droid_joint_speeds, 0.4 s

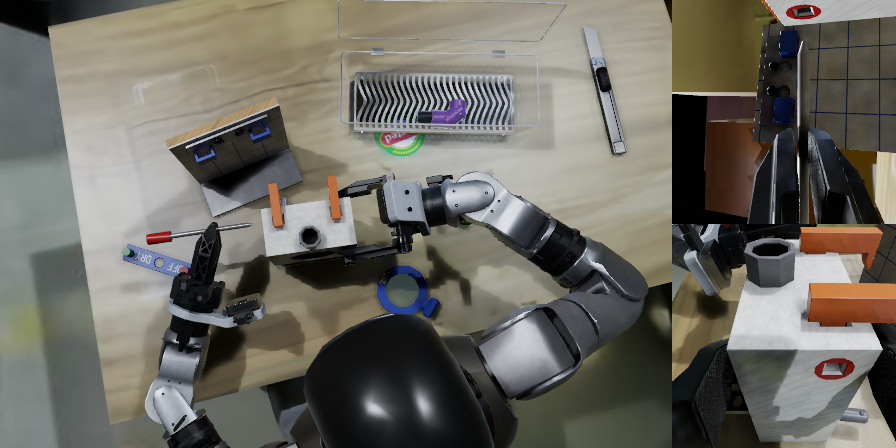R joints -2 -51 7 -32 39 19 43, 219 -51 112, 32 91 -26, 94 -33 0, 65. L joints -2 23 10 -4 76 -47 22, 284 95 116, 72 -65 25, 25 -9 -96, 6. Camera 100 19 931, 15 -8 -99, -46 -89 0

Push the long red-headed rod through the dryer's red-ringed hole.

[-0.01, 0.00, 0.00, 0.00, 0.00, 0.02, -0.02, 0.77, 0.00, 0.00, 0.00, 0.00, 0.00, 0.00, 0.00, 1.00]
